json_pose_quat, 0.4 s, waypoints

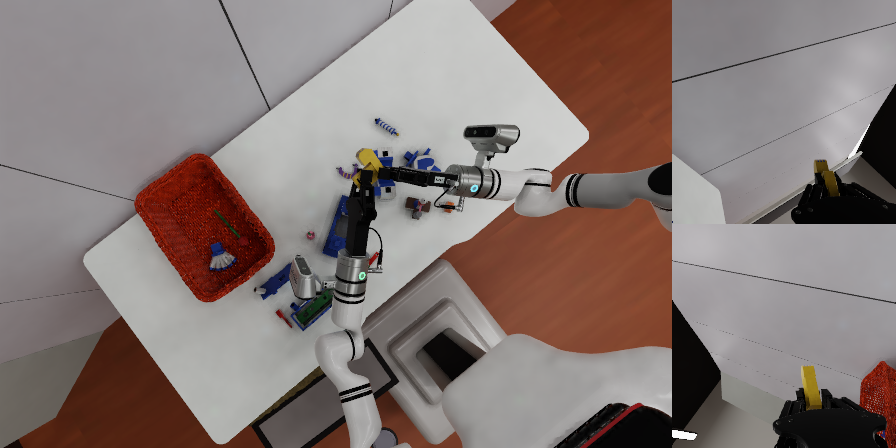R 444 -65 279, 61 74 30, 45 0 -89, 27. L 457 -37 285, 68 -65 33, -45 -1 89, 12. Camera 381 80 825, 8 -6 -100, -61 -79 0
{"right": {"position": [0.444, -0.065, 0.279], "rotation": [0.699, -0.583, 0.098, -0.402], "gripper": 0.027}, "left": {"position": [0.457, -0.037, 0.285], "rotation": [0.691, 0.561, 0.138, 0.435], "gripper": 0.012}}

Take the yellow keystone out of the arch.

{"right": {"position": [0.435, -0.074, 0.275], "rotation": [0.700, -0.582, 0.098, -0.402], "gripper": 0.026}, "left": {"rotation": [0.691, 0.561, 0.137, 0.435], "gripper": 0.000}}
